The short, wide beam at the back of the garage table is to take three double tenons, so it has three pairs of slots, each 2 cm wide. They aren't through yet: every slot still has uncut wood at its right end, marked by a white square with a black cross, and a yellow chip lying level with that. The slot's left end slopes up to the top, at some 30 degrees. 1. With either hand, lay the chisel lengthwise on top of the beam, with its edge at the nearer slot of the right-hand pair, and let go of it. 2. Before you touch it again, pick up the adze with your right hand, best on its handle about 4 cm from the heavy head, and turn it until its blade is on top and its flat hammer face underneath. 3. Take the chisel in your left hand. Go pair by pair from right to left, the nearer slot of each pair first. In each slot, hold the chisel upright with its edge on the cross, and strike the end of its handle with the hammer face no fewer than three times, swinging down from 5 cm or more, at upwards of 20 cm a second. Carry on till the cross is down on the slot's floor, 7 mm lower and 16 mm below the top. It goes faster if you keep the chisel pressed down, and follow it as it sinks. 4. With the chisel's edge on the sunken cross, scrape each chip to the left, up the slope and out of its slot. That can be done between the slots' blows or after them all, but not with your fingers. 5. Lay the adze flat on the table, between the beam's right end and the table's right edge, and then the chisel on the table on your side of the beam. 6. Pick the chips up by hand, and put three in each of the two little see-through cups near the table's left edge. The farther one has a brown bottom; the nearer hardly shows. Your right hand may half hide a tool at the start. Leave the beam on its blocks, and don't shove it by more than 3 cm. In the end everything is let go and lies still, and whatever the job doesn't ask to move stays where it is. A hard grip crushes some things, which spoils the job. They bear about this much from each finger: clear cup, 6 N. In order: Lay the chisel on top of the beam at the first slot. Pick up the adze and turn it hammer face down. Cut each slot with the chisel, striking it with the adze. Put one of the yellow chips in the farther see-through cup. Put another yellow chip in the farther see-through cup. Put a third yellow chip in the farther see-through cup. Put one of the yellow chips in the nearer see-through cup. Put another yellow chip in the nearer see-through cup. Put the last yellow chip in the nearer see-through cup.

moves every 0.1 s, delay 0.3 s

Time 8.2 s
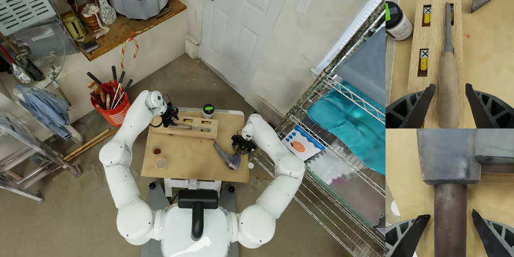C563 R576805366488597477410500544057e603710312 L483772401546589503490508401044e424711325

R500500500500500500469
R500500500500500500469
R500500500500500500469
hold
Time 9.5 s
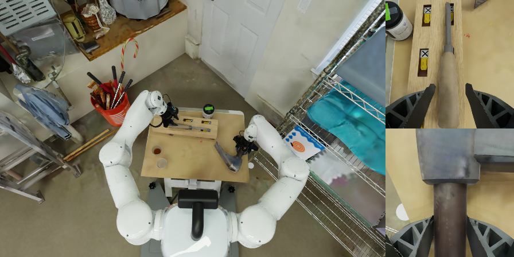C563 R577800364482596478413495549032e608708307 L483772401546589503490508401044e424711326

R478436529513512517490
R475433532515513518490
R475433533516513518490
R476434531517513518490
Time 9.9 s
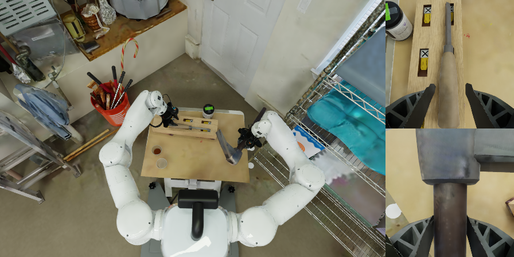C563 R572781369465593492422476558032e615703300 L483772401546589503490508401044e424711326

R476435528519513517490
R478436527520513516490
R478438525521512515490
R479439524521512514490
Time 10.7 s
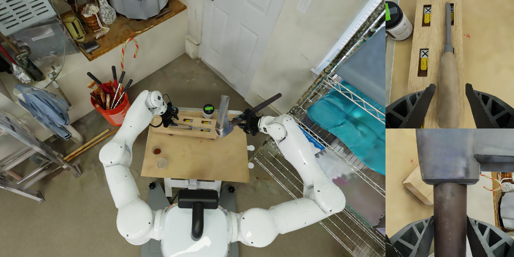C563 R558741390441563550466424556032e624699282 L483772401546589503490508401044e424711326

R483441518523512513490
R483442517523512512490
R483442516522512512490e497509510
R482441516523511511490e494512517
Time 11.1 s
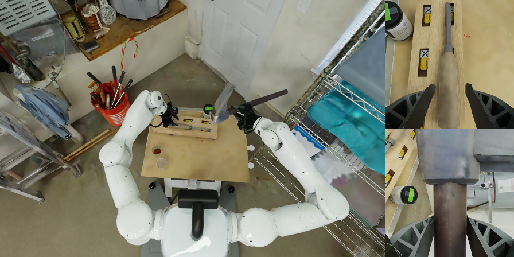C563 R553724398445537575488408537032e625700278 L483772401546589503490508401044e424711326

R488456508516506507490
R494474501508501503490
R500482500505500501490
R501480501505500501490
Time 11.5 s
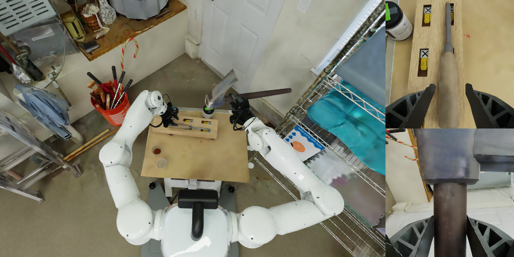C563 R547707405457508590506401511032e624703281 L483772401546589503490508401044e424711326

R500479501505500501490
R500479501505500501490
R500482501505500501490
R500489500
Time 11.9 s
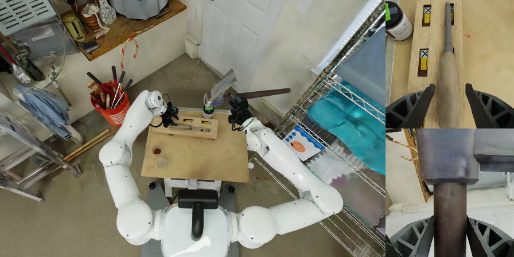C563 R547708405457508590506401511032e623704282 L483772401546589503490508401044e424711326

R500496500
R500498500
R500498500
hold
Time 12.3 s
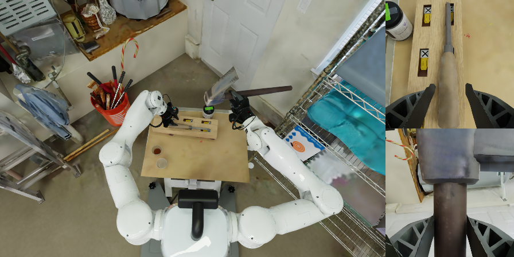C563 R547703405457504590507400507032e623703282 L483772401546589503490508401044e424711326

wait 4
Re501485500
Re500470501
Re499463500
Re496462501
R503496500e494459501
R506493501e492454500
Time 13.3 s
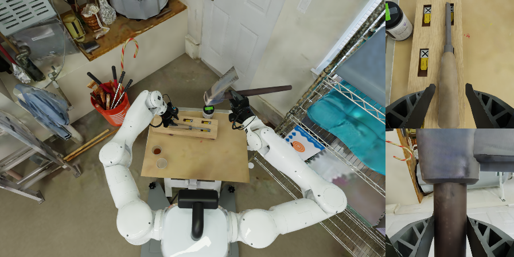C563 R546704405457504590506400507032e623696283 L483772401546589503490508401044e424711326

R507493502501502502490e488447501
R510493502501502502490e484441501
R514492503501503502490e480437500
R519491504501505501490e476434499
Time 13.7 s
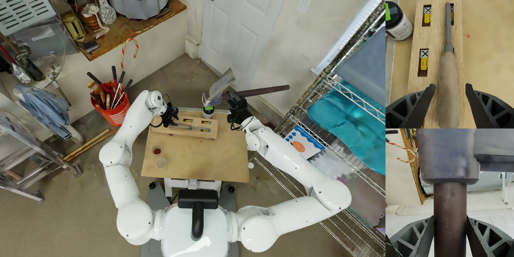C563 R544705404455505589505400508032e622688284 L483772401546589503490508401044e424711326

R524490505502506501490e477440497
R529489506502507501490
R532488507502508501490
R529489507502507502490e490472493
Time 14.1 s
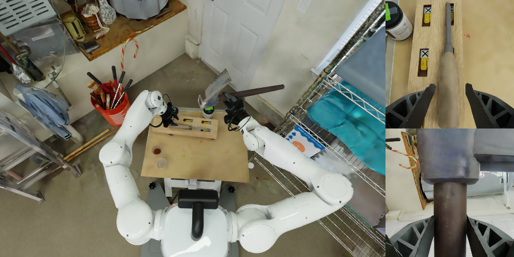C563 R539705404451506587506401510032e618677286 L483772401546589503490508401044e424711326

R523491506502506502490e489472495
R526489506502506500490
R530487508502507502490
R529488507503507502490
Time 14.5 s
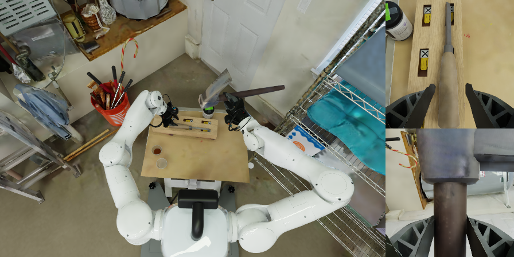C563 R540706403452506587506401510032e615670287 L483772401546589503490508401044e424711326

R521491505502505501490
R512497502
R508498502
R505499501
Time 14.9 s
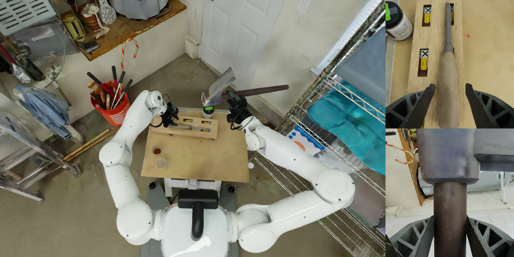C563 R544703405455504589507401508032e615668286 L483772401546589503490508401044e424711326

R503499501
R502499500
hold
hold
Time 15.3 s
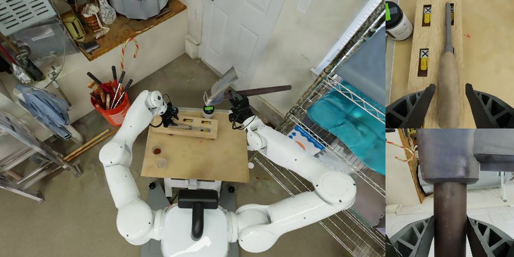C563 R546703405456504590507401508032e614667285 L483772401546589503490508401044e424711326

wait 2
L503506500
L505511500
L508518500
L510522500
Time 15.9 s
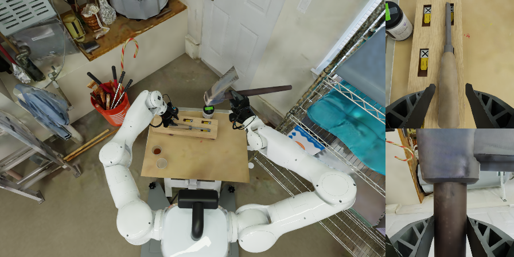C563 R547703405457504590507401508032e614666285 L484772401546589503490509401044e425711326

L511525500
L511525500
L511524499
L512524499
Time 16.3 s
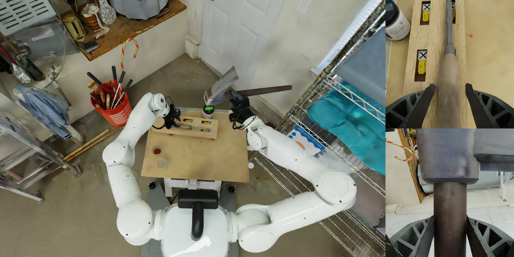C563 R547703405457504590507401508032e614666285 L487778402546589504490509401044e427713326

L507515499
L502506499
L500501500
hold
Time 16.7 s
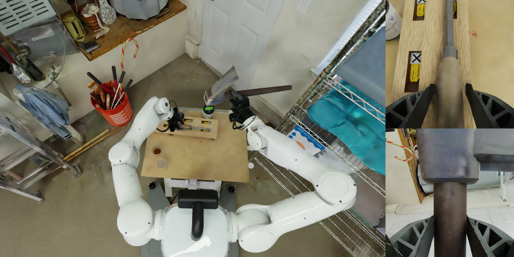C563 R547703405457504590507401508032e614666285 L491787402546589503490509401044e431717327

hold
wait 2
L500501500500500500460
L499501500500500500460
L500501500500500500471
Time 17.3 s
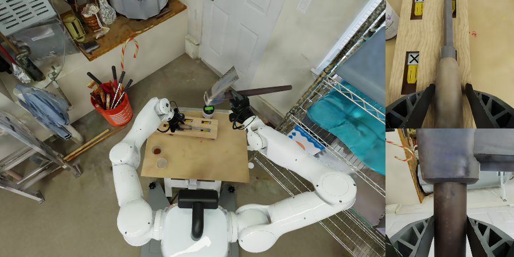C563 R547703405457504590507401508032e614666285 L491787402546589503490508401044e432717327

L500500500500500500471
L500500500500500500471
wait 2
L501491507506506502490
L502482515512512504490
L508469523518517505490
L512463527522521506490
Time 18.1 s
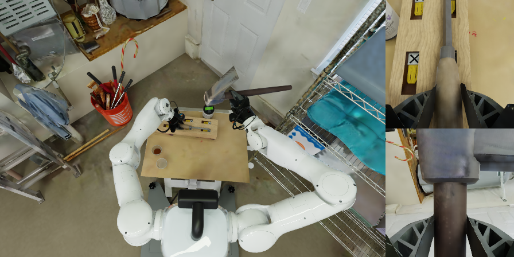C563 R547703405457504590507401508032e614666285 L491787402545589504488510401030e432717327

L516462525524523507490
L517464522524523507490
L518467518523523507490
L517468517523522507490
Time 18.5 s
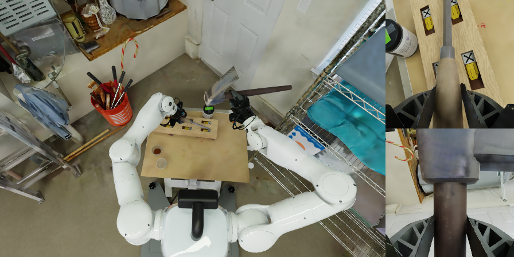C563 R547703405457504590507401508032e614666285 L494777410541590516462533414030e433712329

L519470512524522507490
L520471508524522507490
L521473502523522508490
L522474500523522507490
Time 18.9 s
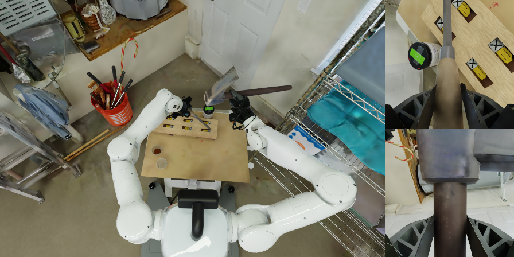C563 R547703405457504590507401508032e614666285 L502765417541585533433552447030e432706330

L523475496523523507490e490499495
L522477493522522507490e490501495
L524479490522522506490
L523482488523522507490
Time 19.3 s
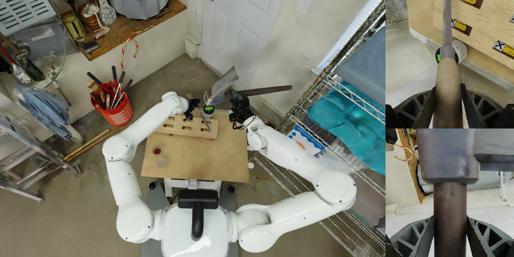C563 R547703405457504590507401508032e614666285 L511756418546576547417555492030e428703328

L521485484523523508490
L521487481523523507490
L518492478523522507490
L517495475522522507490
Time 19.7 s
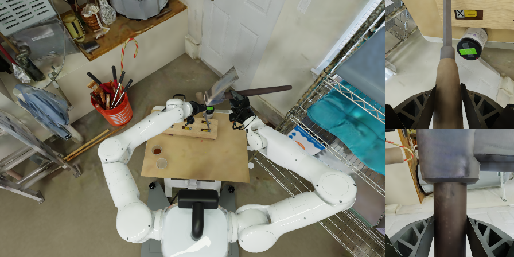C563 R547703405457504590507401508032e614666285 L522748413558562554418539543030e424703326

L516497472522522507490
L516497472523522507490e490503493
L509499483513513504490e494504496
L502499495503503500490
